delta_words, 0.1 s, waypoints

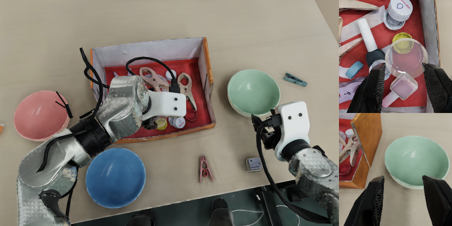R 202 538 233, -24 48 85, 96 0 27, 40. L -35 587 250, 22 96 14, -2 15 -99, 39. Camera 665, 0 91 41, 100 0 0

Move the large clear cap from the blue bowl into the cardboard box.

R right 1 up 1 tipaway 0 open 1 L right 6 down 29 away 13 tipnear 1 ccw 2 close 39
